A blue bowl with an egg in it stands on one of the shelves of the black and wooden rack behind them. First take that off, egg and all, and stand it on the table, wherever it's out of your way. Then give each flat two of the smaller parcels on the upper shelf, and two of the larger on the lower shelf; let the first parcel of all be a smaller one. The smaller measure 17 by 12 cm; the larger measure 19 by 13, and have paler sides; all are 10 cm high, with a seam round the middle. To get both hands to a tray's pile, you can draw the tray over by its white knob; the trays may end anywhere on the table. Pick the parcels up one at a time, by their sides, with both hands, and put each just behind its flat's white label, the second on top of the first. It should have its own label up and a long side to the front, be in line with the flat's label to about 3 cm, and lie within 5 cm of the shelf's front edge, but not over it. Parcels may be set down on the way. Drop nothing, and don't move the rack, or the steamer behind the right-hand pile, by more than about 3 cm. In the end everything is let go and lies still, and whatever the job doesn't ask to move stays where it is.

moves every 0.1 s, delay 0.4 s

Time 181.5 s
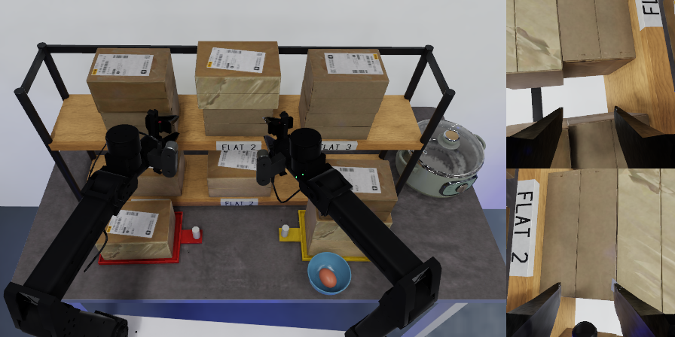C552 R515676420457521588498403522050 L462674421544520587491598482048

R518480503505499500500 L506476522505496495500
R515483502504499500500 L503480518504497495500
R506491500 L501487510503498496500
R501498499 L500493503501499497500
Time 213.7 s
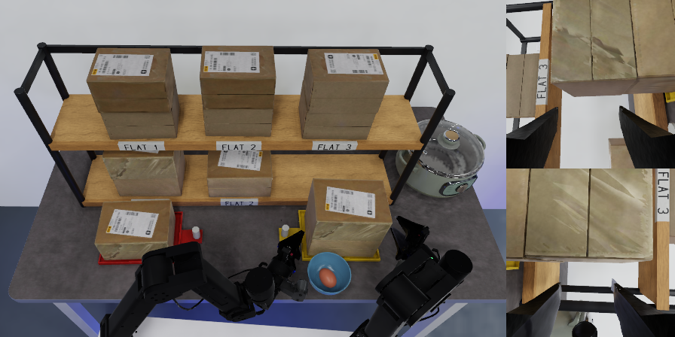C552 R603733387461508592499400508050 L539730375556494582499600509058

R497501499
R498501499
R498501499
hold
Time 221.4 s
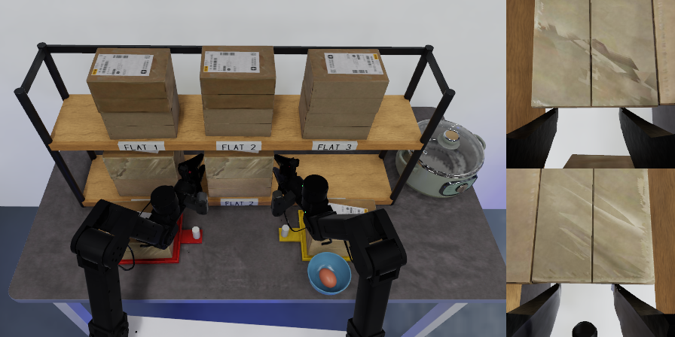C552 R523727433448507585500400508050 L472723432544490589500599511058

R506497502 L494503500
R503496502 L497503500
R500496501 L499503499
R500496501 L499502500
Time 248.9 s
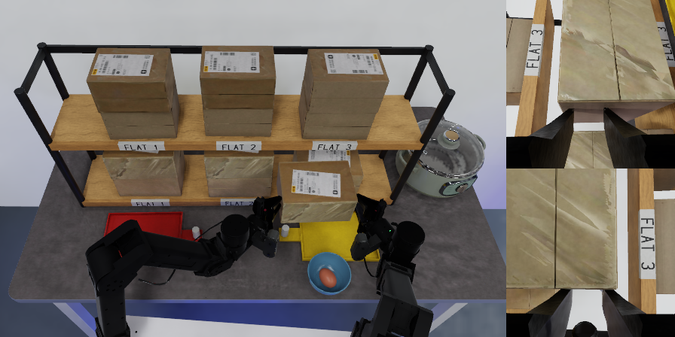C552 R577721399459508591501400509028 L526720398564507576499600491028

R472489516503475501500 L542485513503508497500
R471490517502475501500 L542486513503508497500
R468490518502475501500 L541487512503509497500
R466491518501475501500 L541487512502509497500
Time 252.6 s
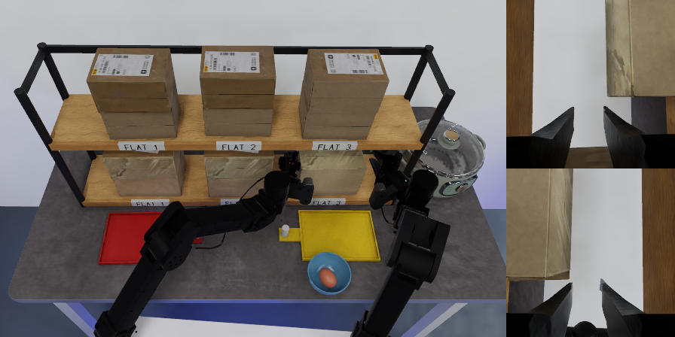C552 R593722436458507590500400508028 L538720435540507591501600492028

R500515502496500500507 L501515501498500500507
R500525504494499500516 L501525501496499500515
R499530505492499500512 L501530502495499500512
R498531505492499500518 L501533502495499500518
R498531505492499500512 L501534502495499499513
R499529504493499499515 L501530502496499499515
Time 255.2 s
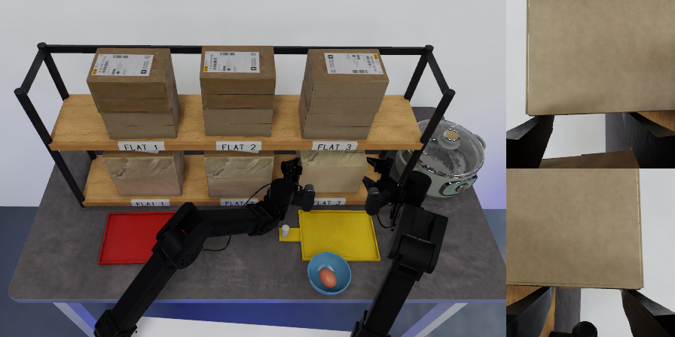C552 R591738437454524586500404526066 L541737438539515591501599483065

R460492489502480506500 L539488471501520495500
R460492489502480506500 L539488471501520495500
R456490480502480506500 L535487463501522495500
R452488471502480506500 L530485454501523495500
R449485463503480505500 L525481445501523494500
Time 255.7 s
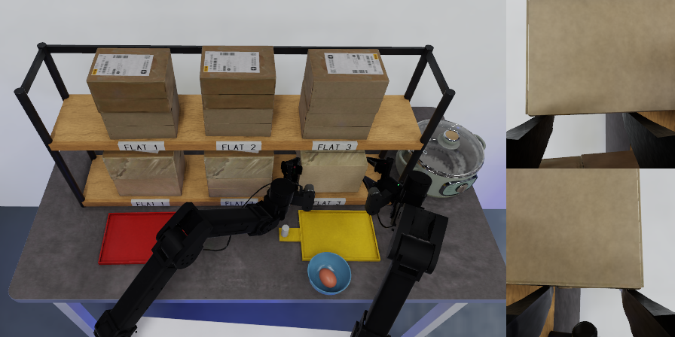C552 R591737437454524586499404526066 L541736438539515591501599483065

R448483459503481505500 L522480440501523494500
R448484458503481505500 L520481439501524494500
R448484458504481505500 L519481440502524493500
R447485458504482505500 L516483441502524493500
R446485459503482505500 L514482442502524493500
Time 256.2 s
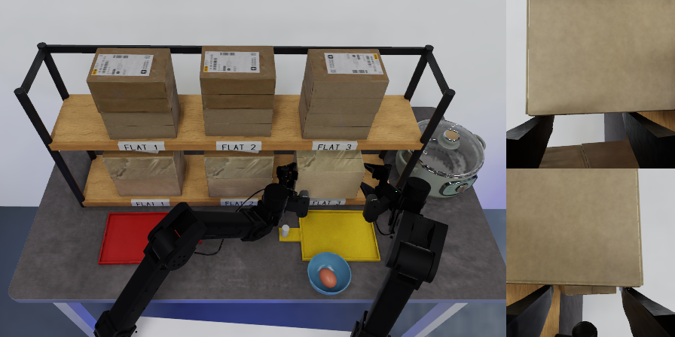C552 R587736429453524585500404527066 L537735430542516589500598482065

R444486462503482504500 L511483444501524494500
R443488465502482504500 L509484446501525494500
R441490470502482504500 L506485451501525494500
R439490473502483505500 L503485455502525494500
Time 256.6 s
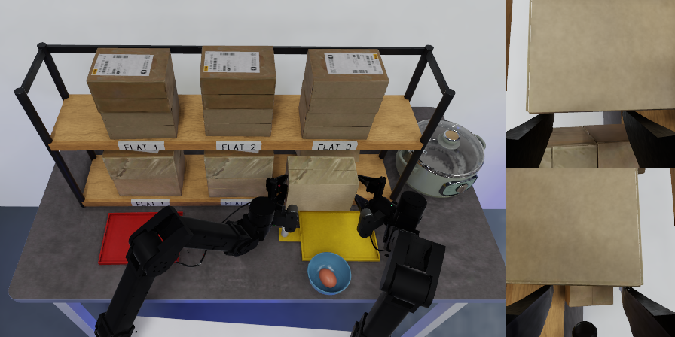C552 R580734417452523585500404527066 L530733418546515587501598483065

R437490478502483505500 L500486462502525494500
R436489481502482504500 L498485466502525494500
R435488483502482504500 L497485470502525495500
R435489484502482505500 L497486472503524495500
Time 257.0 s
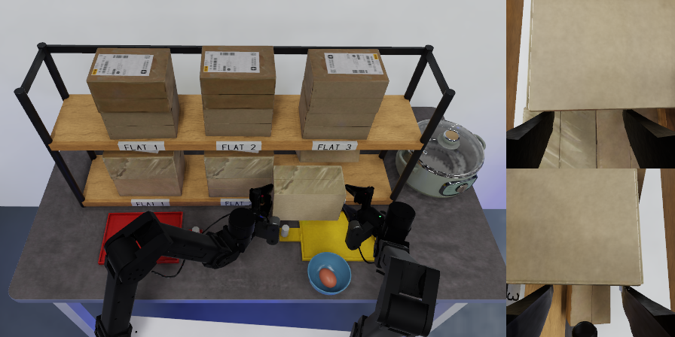C552 R569732408450523583499403526066 L519732409550515585501598483065

R436490484502483505500 L497487473503524495500
R436489485503483505500 L497486473503524495500
R436488485503483505500 L496486473503523495500
R436487485503483505500 L496486474503523496500
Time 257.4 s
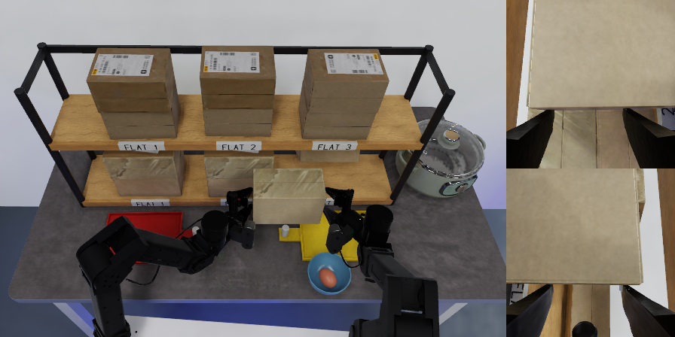C552 R555731405447523582499404526066 L505731406553514583501598482065

R436486485503483505500 L496486475503523496500
R436486485503484505500 L495487475503522496500
R436487485503484505500 L495489474503522496500
R437487484503484505500 L496489475503522497500
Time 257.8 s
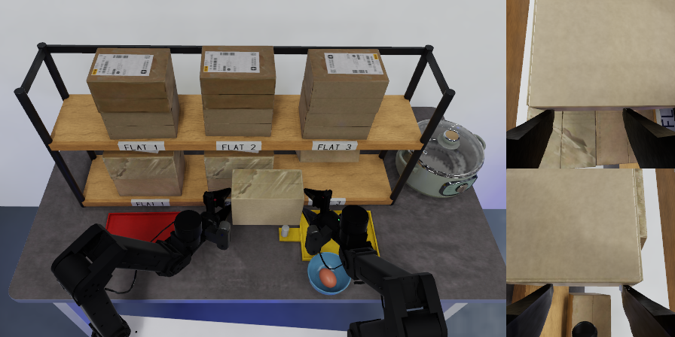C552 R540732404445523580499404527066 L490731405555514582501598482065

R436486484503485506500 L496489476503521497500
R436486483503485506500 L495489476503521497500
R436486483503485506500 L495490476503521497500
R436486482503485505500 L495491476503521497500
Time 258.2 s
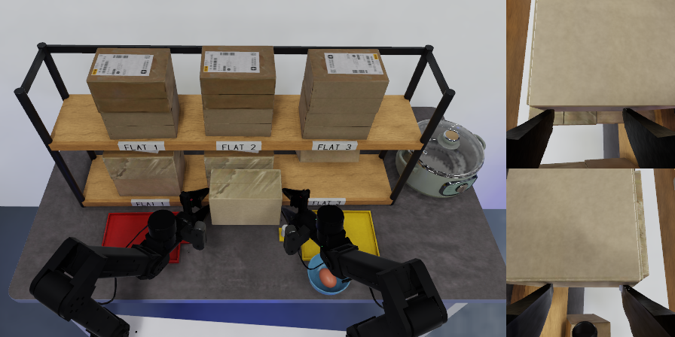C552 R526731404443523579499404527066 L476730405556514582501598482065

R436487481502485505500 L496491476503520497500
R436487480502485506500 L496492475502520497500
R436488479502485506500 L496492475502520498500
R435487478502486506500 L496493475502520498500
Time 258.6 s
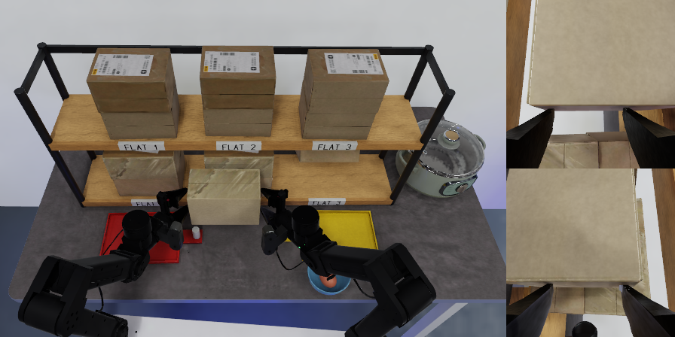C552 R511731403442522578499403526066 L461730404555514583501599483065

R435487477502486505500 L496494475502519497500
R436488476501486505500 L497495474502519497500
R436489475501486506500 L498495473502519497500
R436489473501486506500 L498496473502519498500
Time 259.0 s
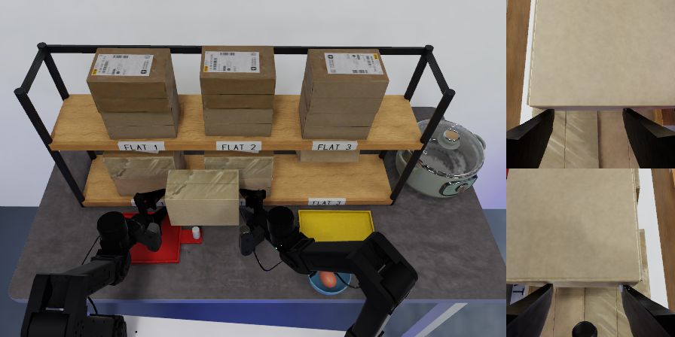C552 R497731403441521578499403526066 L447730403553514584500599483065

R436490471501486506500 L498497472501519498500
R436491470500486506500 L499499472501519497500
R437493469500487506500 L500501471502519497500
R437494468500487506500 L501501471502518496500
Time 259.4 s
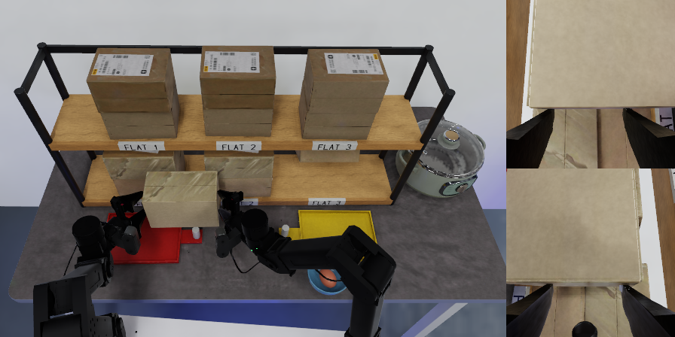C552 R483731401442521579499403526066 L432730401549514586501599484065

R439498466500487506500 L503504471502518496500
R440501465500487507500 L505508471502518496500
R441505464500487507500 L507512470503518496500
R443506464500487507500 L508513470503518495500
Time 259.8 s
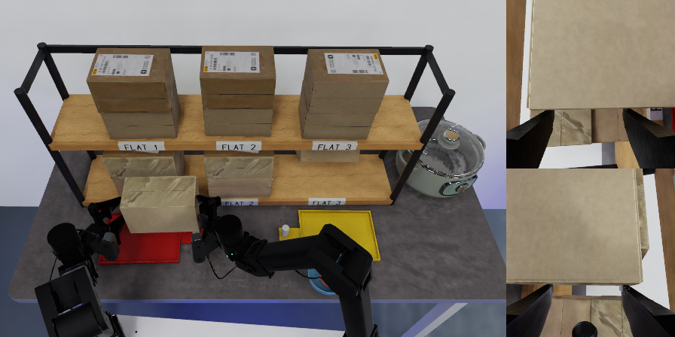C552 R469733398443522579499403526066 L418732397545514588501599483065

R448504465500487507500 L514511473504518495500
R452503466500487507500 L518509475504518495500
R460501470500486508500 L527507479504520495500
R467500474500485508500 L534506483504521494500
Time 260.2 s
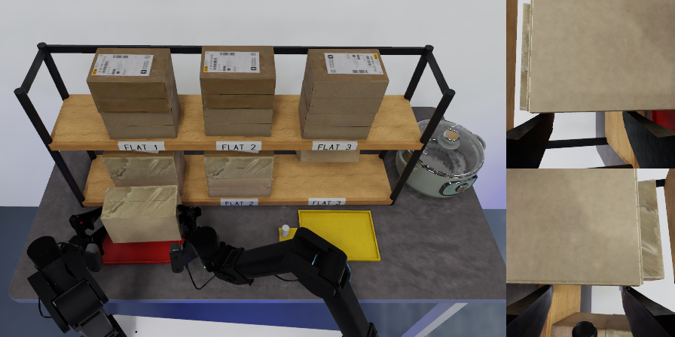C552 R457739393445523580499404526066 L406738392540515590501599483065

R473498478500487507500 L534503487503519495500
R477496481501489506500 L530499489503517496500
R484496486501493504500 L523499492501512496500
R489497490501496503500 L518500494501509496500
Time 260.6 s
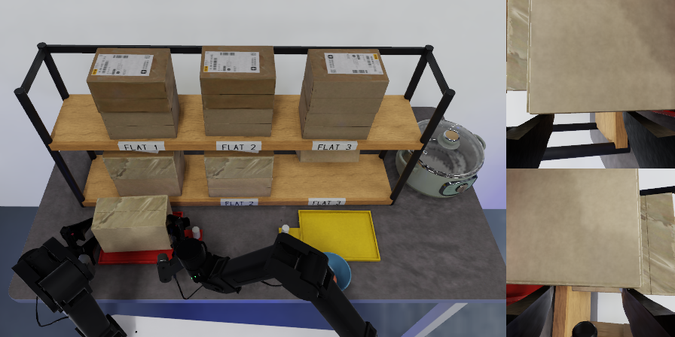C552 R451746390447524581498404527066 L400745388537515592501599483065

R493499493500498502500 L514500496500506497500
R493499493500497502500 L514500496500506497500
R496499495500497502500 L510501496499505497500
R499500496500498501500 L507501496499504498500
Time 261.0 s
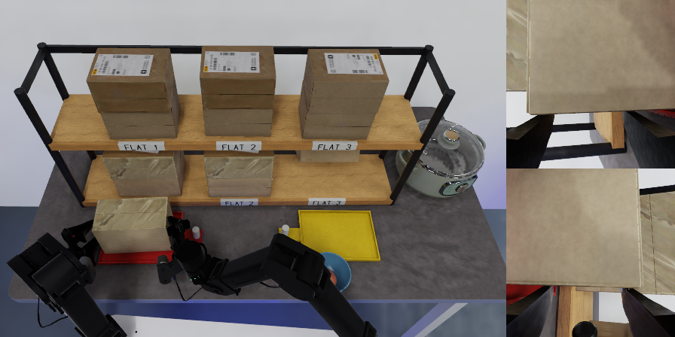C552 R451747390448523582499403526066 L400746389537515592500599484065

R501499497500499501500 L504501497499504498500
R503499499 L502501497499503498500
R505498501501501501500 L501501498499501498500
R506497502501502501500 L498502498
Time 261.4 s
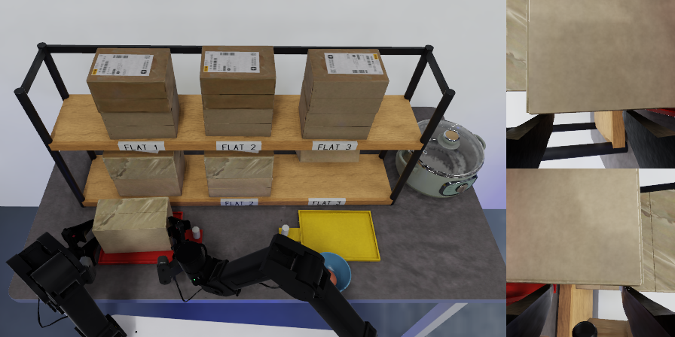C552 R451748390448523583499403526066 L400746389537515592499599484065

R506496503501503501500 L497502499499499499500
R504496503501503502500 L500502498
R502497502 L502502498
R501497501 L502502498
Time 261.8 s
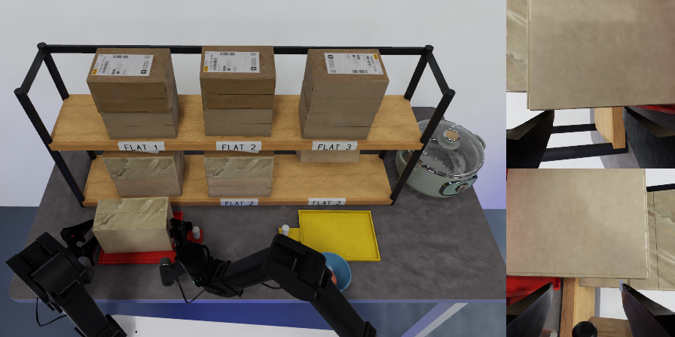C552 R453749389448524582498404526066 L399746389538515591499599484065

R501497501 L503502498
R501497501 L503501498
R500497501 L503501498
R500498501 L502502499
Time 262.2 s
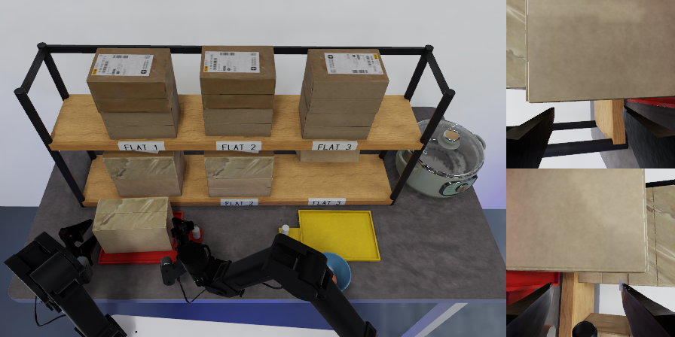C552 R454748390449523583498403526066 L398746389537515592498599484065

L502501499
hold
hold
hold
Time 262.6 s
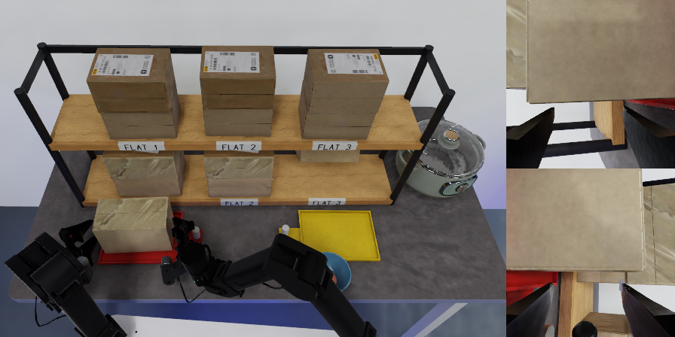C552 R454748390450523583499403525066 L398746389537515592499599484065

hold
hold
hold
R508497503 L498496492500498499500
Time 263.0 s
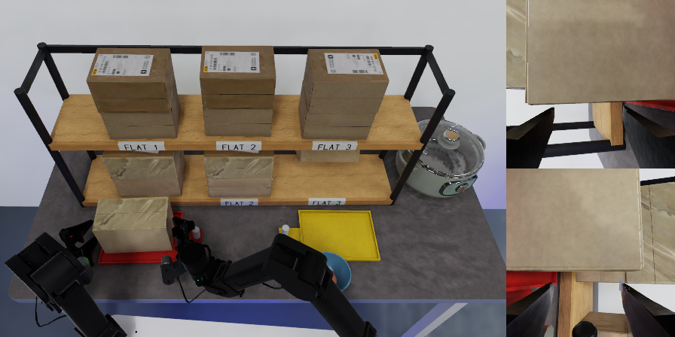C552 R454748390450522584500403525066 L398747388537515591500599483065

R517494507499502501500 L496491485500495499500
R526490511498503502500 L498488479500493499500
R531489514498504503500 L501487476500493499500
R533492514497504503500 L510488479500496498500
R533493514497504503500 L519489483499499497500
R532494513497503503500 L527491490499503496495
R532495513498503502500 L531494495498506495495
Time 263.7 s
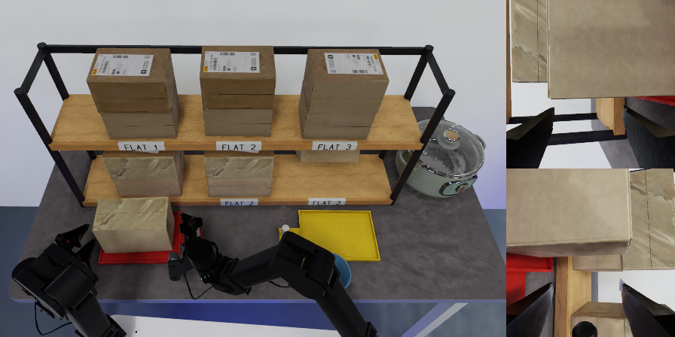C552 R461745393453522585502404527066 L398743382531515594501599484065

R532496514498503502506 L534494499498509495493
R531495513498503503506 L535495501498510495495
R531495513498504503506 L535496502497510495494
R531495512498504503500 L534496503497510496500
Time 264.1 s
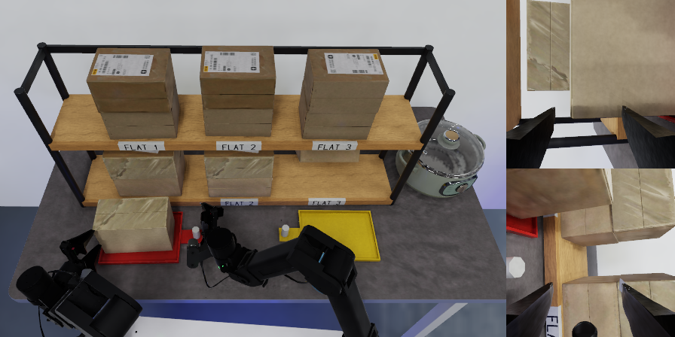C552 R474743399458524588507405529066 L406738377532514594503599484062

R531496512498503503505 L534497503497510497494
R531497511498503503500 L535497503497510498495
R530497511498503503505 L534497503497509498493
R531496511498503503500 L534497504497508498495
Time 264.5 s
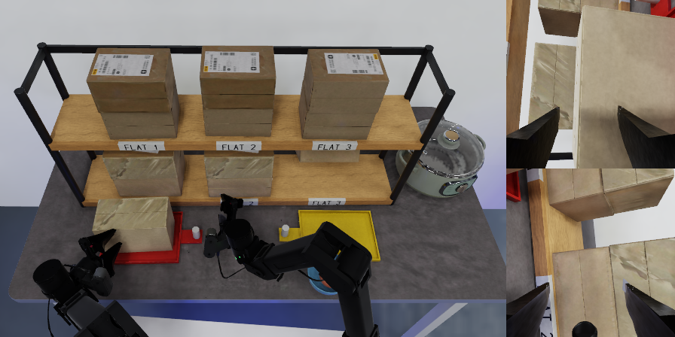C552 R487741405463524590512406531073 L420736377547514587505598482054

R531496511498503503500 L533496505498507499494
R531498510498503503500 L533496506499506499500
R531498511498504503505 L533495508499505500494
R531498512498504502505 L532494510499504500495
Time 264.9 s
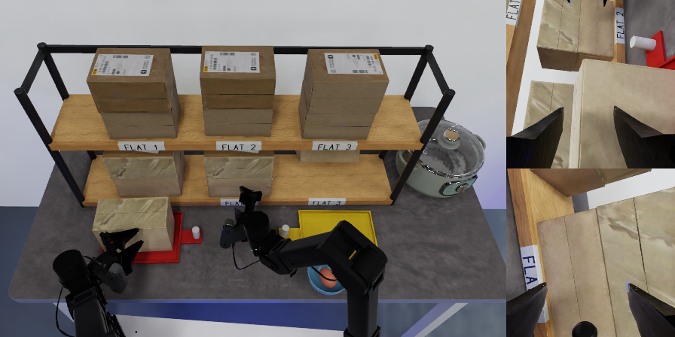C552 R499740410467525591518407532079 L435736378561515578506597477046

R530498513498503502506 L531494513500502501493
R530499514498503503500 L531494516500501501495
R528500516498503503500 L530493519500500501494
R526500519498503503500 L530493520
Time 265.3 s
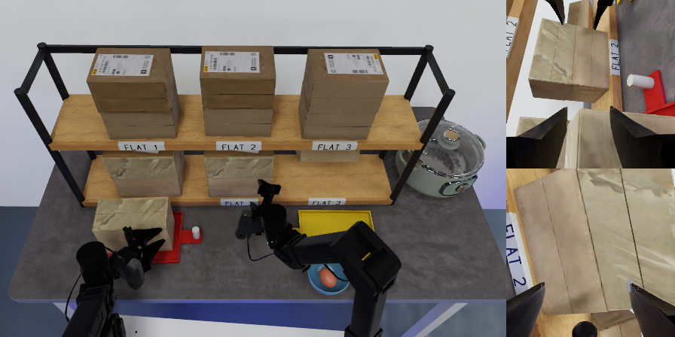C552 R511738415472525593523408532083 L450736379570517570504596472039

R523500521499502503500 L530493521502498501500
R521501522499502503500 L530493522502497501500
R519502523499501503500 L529493524502497501500
R517501524499501503500 L529493524502496500500
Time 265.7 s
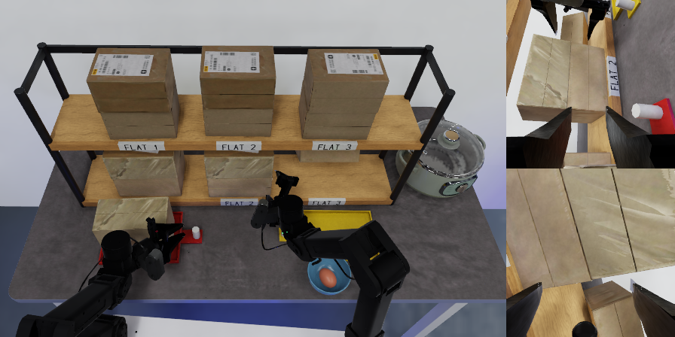C552 R523738422477526594529410532087 L463736384573521565501595468031

R515503524499501503500 L529494524502496500500
R514503525499501503500 L529494524503496499500
R514503525500501503500 L528495524503495499500
R514503523500501503500 L527494522503495499500
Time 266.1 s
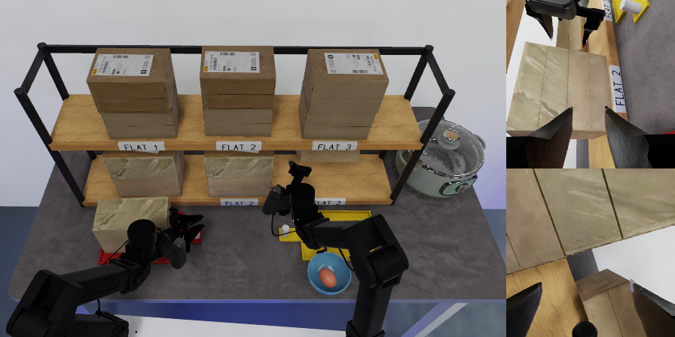C552 R532738431480526595534411531087 L475736391572524565498594467030

R508502514 L517493516503496499500
R505501511500500502500 L514494514503497499500
R505501512 L514495514503497498500
R505502512500500502500 L514494513503497498500
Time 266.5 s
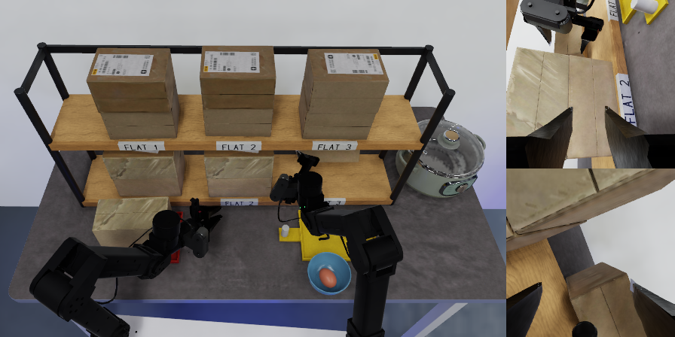C552 R538739441483525595538413530087 L487737399570525567498595468030

R505502510 L511494512502497498500
R504502506 L508494509502497498500
R502501504 L506495508502498499500
R501501504499499501500 L506494507502498499500
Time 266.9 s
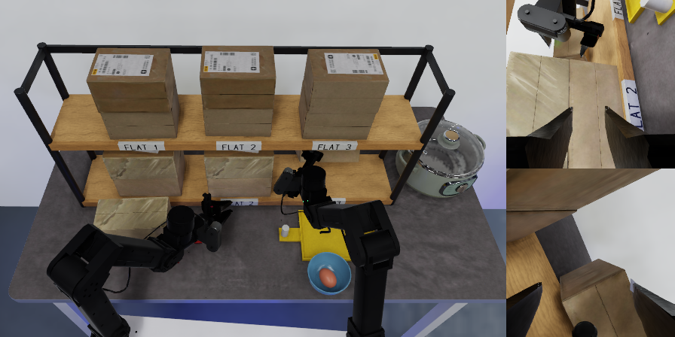C552 R541739447484524596540413529087 L493738403568524569498595468030

R502502505 L506495508502498499500
R502502505 L507497507502498499500
R503503505499500501500 L506497507502498499500
R502502504 L506494507502498498500
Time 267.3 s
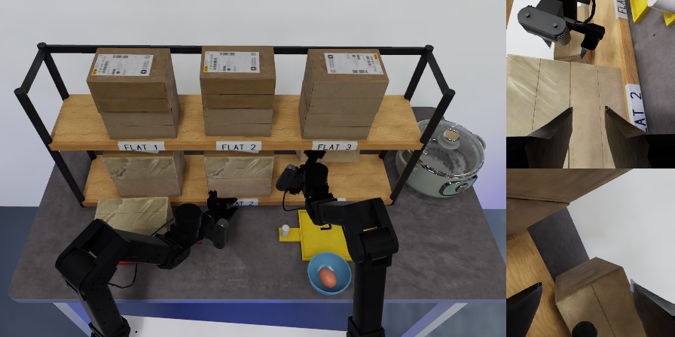C552 R542739450484524596542414528087 L496738405567524570499595469030

R501502502 L503493506502498498500
L501494504502498498500
R499502499 L500495504502499498500
R499501499 L500495503
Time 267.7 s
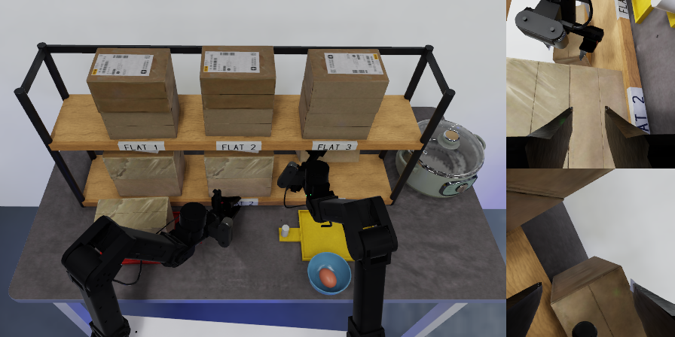C552 R544739452484524596543414528087 L499738407566524571499595469030

L500495503
L500495503
L500496502
L500497502
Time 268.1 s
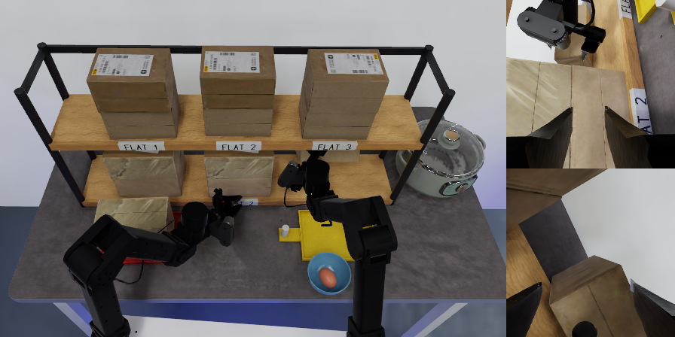C552 R544740452484524596543414528087 L499738407566523571499595469030

L500498501
hold
hold
hold
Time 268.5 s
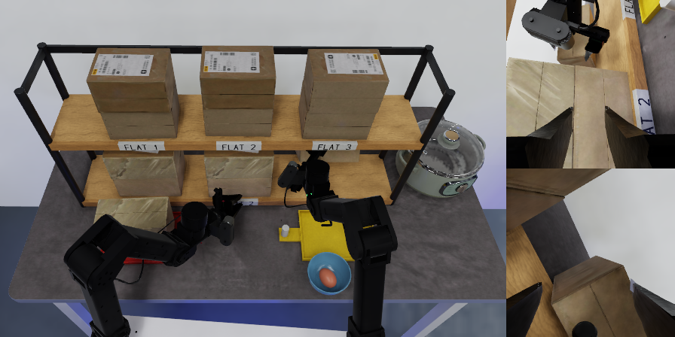C552 R544740452484524596543415529087 L499737408566522572501595470030

R500500506
R500499513
R500499519
R500501521
R500503522
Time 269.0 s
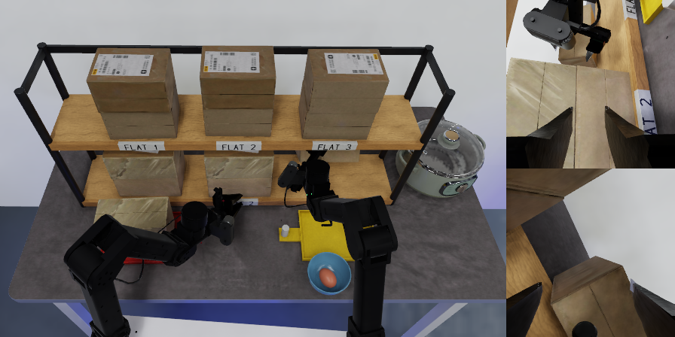C552 R544740452484524596543415529087 L499737408566521572501596471030

R500503522
R500504519
R500504516
R499509509
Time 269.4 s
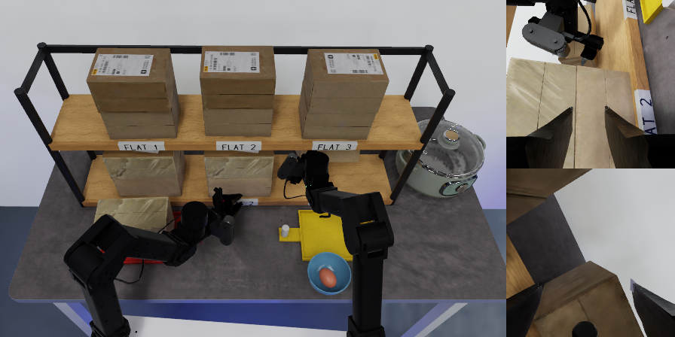C552 R543738459484524596543415528087 L499737408566521572501596471030

R499512503
R499513500498500499500
R499510499
R500509497498500499500
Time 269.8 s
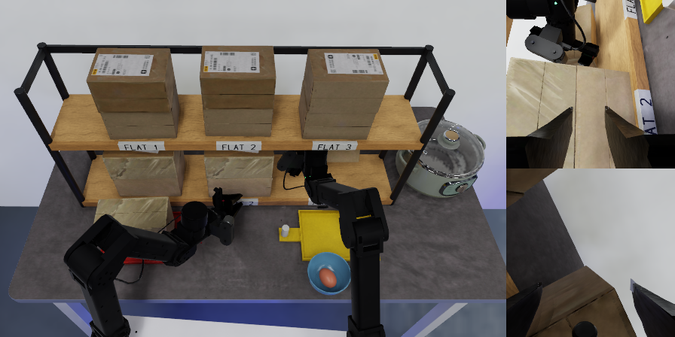C552 R543739466484524596544415529087 L499737408566521572501596471030

R500510494
R500510491
R500509489
R501509487497500498500
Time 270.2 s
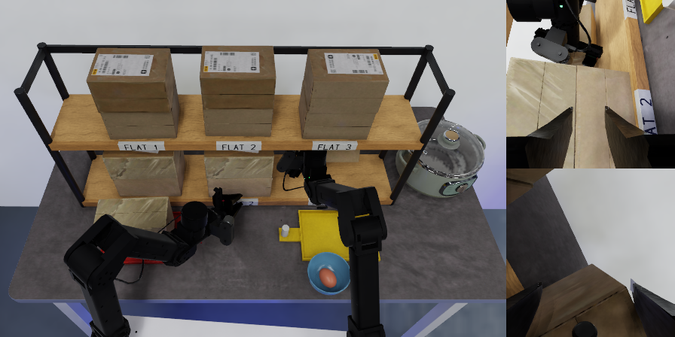C552 R543742466484525595543415530087 L499737408566521572501596471030

R502511486495501497500
R502513484492501496500
R502515482491502495500
R502516482490502494500
